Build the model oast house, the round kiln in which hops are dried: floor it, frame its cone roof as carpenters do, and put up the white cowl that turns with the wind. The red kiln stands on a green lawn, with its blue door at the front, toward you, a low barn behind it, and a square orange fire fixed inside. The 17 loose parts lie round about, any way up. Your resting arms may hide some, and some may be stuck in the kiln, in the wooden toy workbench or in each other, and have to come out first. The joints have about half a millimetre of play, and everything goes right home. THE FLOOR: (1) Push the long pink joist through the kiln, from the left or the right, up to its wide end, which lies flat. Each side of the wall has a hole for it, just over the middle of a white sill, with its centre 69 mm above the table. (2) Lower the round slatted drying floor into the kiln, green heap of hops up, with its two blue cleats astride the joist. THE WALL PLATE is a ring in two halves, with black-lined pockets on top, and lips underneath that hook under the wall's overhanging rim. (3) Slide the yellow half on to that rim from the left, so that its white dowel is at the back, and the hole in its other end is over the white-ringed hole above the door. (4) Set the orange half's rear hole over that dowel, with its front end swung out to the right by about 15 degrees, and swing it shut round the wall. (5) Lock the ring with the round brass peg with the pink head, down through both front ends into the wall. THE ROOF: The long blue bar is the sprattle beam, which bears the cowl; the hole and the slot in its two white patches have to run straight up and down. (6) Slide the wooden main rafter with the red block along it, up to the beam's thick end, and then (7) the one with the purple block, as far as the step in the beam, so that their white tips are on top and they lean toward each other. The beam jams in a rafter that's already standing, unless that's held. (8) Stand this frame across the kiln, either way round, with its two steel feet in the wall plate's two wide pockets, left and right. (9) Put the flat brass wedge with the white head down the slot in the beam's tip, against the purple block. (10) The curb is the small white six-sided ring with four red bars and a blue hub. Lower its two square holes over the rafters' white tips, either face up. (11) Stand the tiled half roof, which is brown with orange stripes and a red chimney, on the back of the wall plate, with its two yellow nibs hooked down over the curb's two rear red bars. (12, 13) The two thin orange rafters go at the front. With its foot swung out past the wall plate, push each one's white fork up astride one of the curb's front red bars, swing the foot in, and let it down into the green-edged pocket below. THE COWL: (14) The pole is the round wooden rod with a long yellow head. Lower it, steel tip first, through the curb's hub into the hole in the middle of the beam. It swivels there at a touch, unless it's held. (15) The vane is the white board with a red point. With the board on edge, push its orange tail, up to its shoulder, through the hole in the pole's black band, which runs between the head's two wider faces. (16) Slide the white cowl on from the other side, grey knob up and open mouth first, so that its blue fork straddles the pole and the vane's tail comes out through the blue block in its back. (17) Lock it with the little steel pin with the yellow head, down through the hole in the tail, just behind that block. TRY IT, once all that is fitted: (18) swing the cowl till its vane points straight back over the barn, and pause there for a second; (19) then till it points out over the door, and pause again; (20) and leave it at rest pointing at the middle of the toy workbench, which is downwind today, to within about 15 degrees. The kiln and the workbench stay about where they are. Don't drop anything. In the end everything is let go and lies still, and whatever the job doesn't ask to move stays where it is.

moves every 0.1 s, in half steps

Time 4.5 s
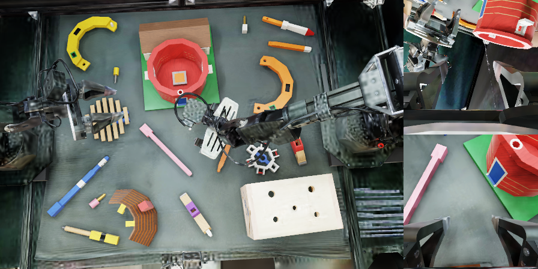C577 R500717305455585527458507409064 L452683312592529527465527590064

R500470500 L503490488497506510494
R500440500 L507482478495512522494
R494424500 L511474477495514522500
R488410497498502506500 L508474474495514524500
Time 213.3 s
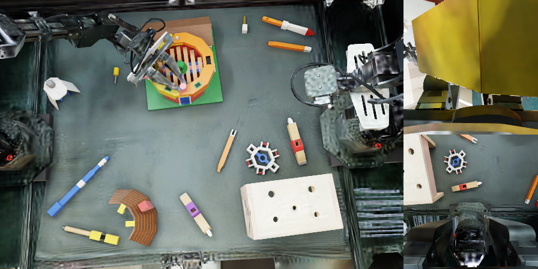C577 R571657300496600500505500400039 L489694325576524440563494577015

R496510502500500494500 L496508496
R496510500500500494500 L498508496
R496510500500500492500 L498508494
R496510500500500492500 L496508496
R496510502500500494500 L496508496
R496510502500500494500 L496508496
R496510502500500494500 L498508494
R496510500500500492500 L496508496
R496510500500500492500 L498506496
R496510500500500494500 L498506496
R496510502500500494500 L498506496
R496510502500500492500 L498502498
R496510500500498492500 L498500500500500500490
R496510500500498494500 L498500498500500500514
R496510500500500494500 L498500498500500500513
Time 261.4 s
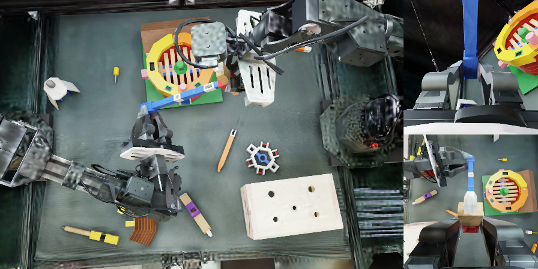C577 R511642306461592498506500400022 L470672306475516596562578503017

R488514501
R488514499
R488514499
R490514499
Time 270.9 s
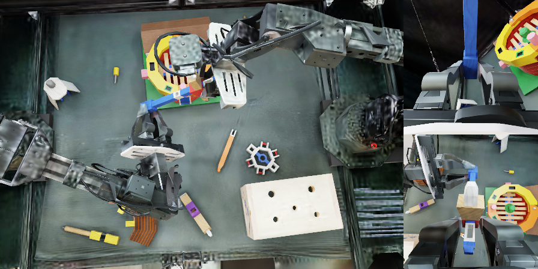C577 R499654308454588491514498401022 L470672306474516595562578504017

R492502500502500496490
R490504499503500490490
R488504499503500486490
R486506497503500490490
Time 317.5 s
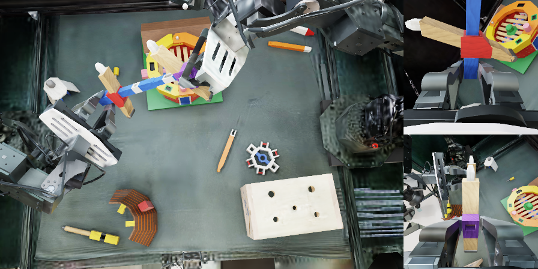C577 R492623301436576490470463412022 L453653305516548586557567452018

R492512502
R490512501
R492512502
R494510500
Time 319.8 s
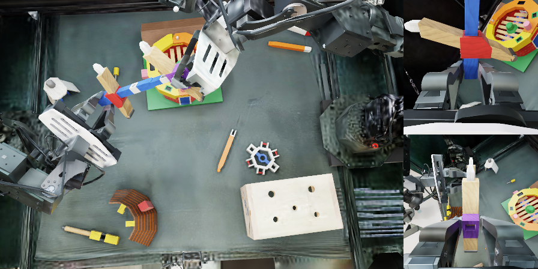C577 R489624302435575490470463412022 L453653304515548586556567452017

R488520499
R490518499 L502496502
R492516500498500496515 L502496502
R492518500498500496515 L504496502
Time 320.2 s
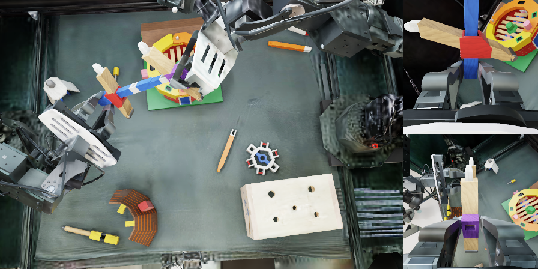C577 R488625302436576490470463412028 L453653305516548586556568452017

R492516500498500496513 L504496502
R498504500
hold
hold
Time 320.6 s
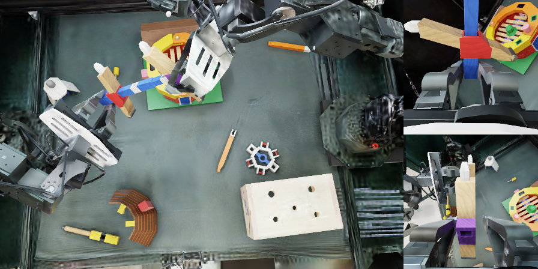C577 R487627301437577490469463412036 L453653305516547586556567452017

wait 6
R504490500502500498500
R508482500502500494500
R510480497502500492500
R510480495502500492500
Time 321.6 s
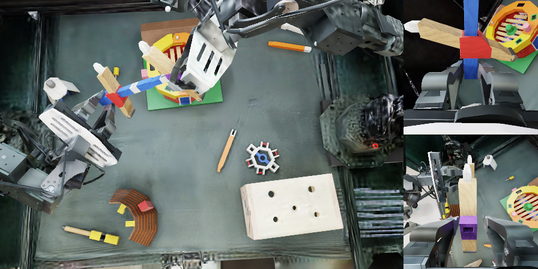C577 R488625302439578490468464412036 L453653305516548586556567452017

R508486494
R504494494
R500498494
R500500494
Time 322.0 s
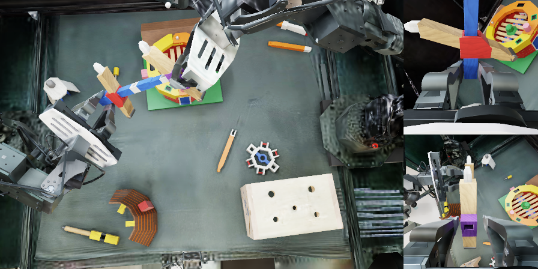C577 R489623302440580491467466412036 L453653305516548586556567452017

R500500494
R498502494
R498502494
R498502494
R500500494
R500500494
R500500496
R500500496
R500500496
R500500496
R500500496
R500500496
R500500496
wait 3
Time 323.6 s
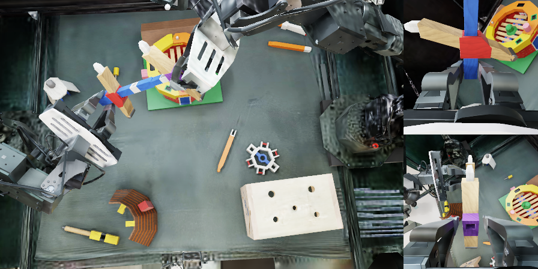C577 R489623302440580491468466412036 L453653305516548586556567452017

R500500498500500500465
R500500498500500500465
R500500500500500500478
R500500500500500500479
R500500500500500500479
R500500500500500500479
R498502500502502504490
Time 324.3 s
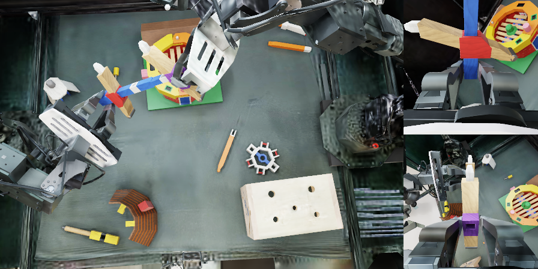C577 R489623302440580491467466412022 L453653305516548586556567452017

R494500500503504510490
R494504500500500504490
R494504500498498498490
R494506500495496490490
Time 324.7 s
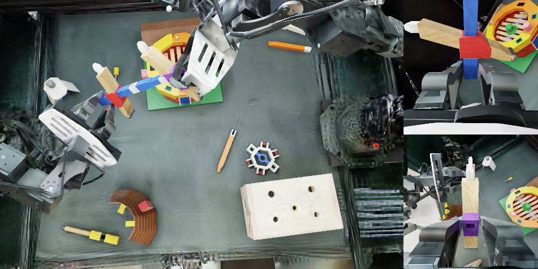C577 R489623301439579492467466412022 L453653305516548586556567452017

R494508500495494488490
R492510502496496492490
R492508504
R492506506502500502490
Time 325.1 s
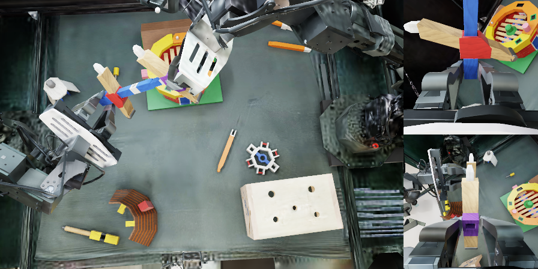C577 R487624301443581489467465412022 L453653304517548586556568452017

R494506506504502506490
R496506504
R498504504
R498506506500502500515
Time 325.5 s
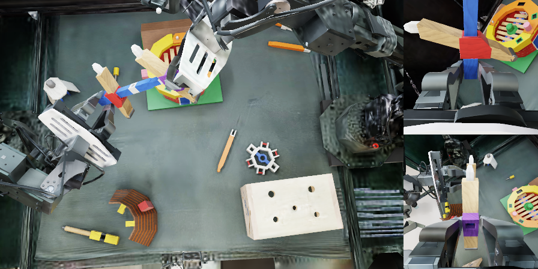C577 R487624301441580490468465412022 L453653305516548586556568452017

R498506504500500500515
R500504502500500500513
R502506502
R502508502
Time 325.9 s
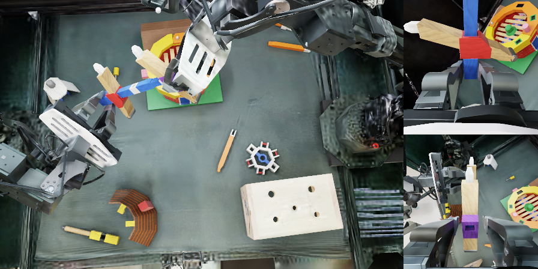C577 R487624301440579490468465412036 L453653304517548586556567452017

R502506502
R502506502
R502506502
R502506502
R502506502
R502506502
R500502504
R500500504
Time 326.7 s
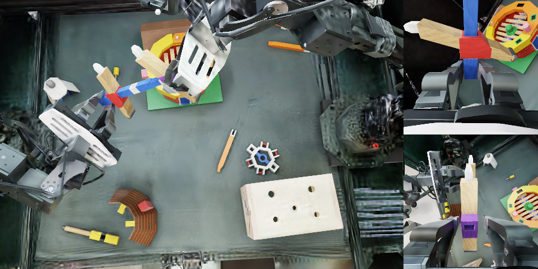C577 R487625301441580490468465412036 L453653304516548586556568452017

hold
hold
hold
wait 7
R500500500500500500465
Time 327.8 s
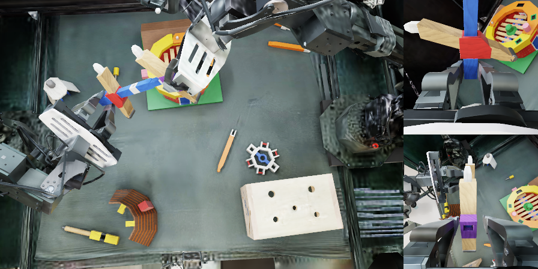C577 R487625301441580490468465412029 L453653305516548586556568452017

R500498500500500500465
R500500500500500500478
R500498498502500500480
R500500498502500500480
R500498500500500500480
R498500500502502506490
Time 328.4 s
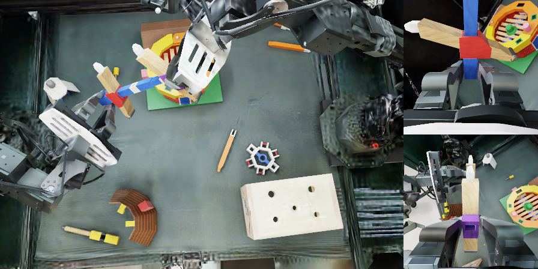C577 R487625302441580490467465412022 L453653305516548586556568452017

R494500500503504510490
R496500500502502506490
R496500498500498498490
R496502498498496492490
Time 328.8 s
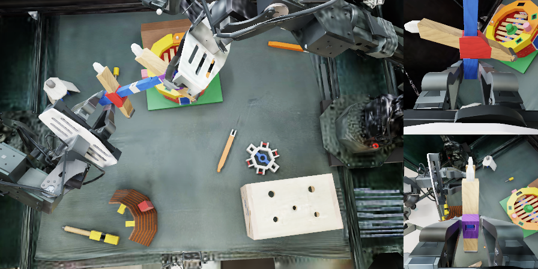C577 R486625302440579491468466412022 L453653305516548586556567452017

R494502498495496488490
R494502500496498494490
R492502500
R492504502502502504490
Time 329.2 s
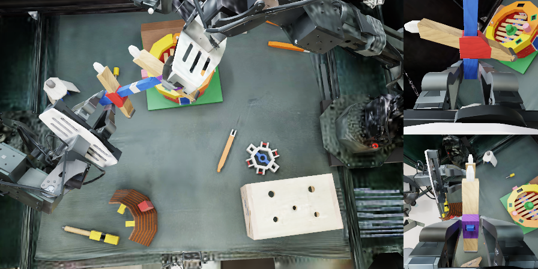C577 R485626302443581489467465412022 L453653305516548586557567452017

R488506499504502506490
R492506498
R498500496
R504496496500500502515
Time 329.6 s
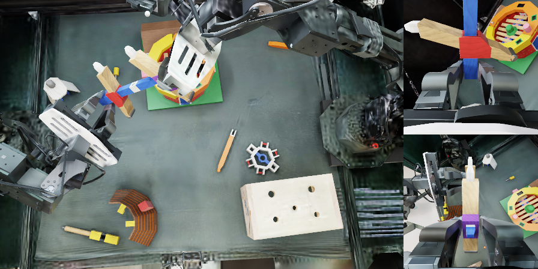C577 R483627302441580490467466412022 L453653305516548586557567452017

R504494494500500502516
R506492494500500502513
R504492494
R506492494
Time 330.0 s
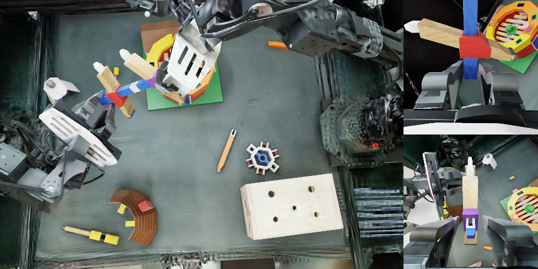C577 R483627302441580490467466412036 L453653305516548586556568452017

R504494494
R504494496
R504492496
R506490496
R504492494
R504492494
R504492496
R504492496
R506490494
R504492496
R504496496
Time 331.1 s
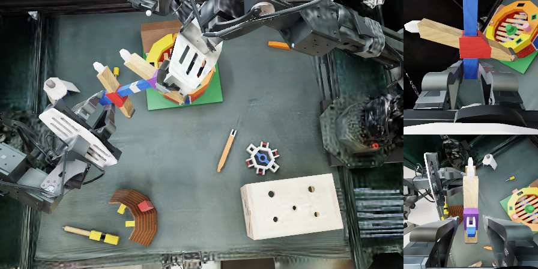C577 R484627302441580490467465412036 L453653305516548586556568452017

R502496496
R502498496
R502498496
R502498496
R502498496
R502498496
R502498496
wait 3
R510486501 L505510520507494512490
R520472503 L512520543515490523490
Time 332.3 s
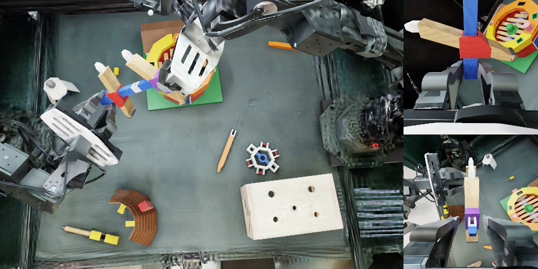C577 R485626302441580491467466412036 L454654306514546588554570454017

R540456504500500500500 L514528561520484531490
R554444503502498500500 L514528569522484533490
R566470500504494494500 L512524563518484531490
R574502498507490488500 L511518555516488527490
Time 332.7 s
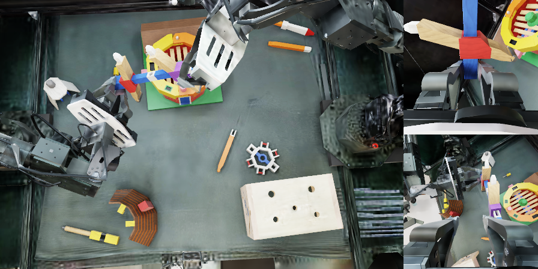C577 R494620302443582491469468411036 L456659316498537593543584467017

R574524496509488484500 L509514549515488523490
R572536494509488481500 L509514547515488523490
R574540494509488481500 L509516547515488525490
R573542492509486481500 L507514547515490523490
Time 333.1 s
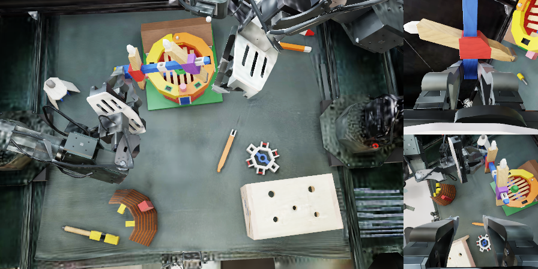C577 R508625301452587491472476407036 L458662323488528595532592477017

R575542492509486481500 L507514547515490523490
R575544492507486480500 L507514549515488523490
R570544494507486480500 L507512547515488523490
R570546496507486480500 L507512547515488523490
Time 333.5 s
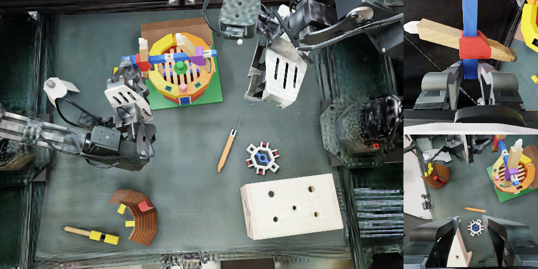C577 R521631300461592492478482404036 L460666331479518596520597487017

R572548496507486478500 L507512547515488525490
R570546498507488480500 L507510547515488523490
R570546498507488480500 L506512542515490521490
R570548498507486480500 L504514540513490519490
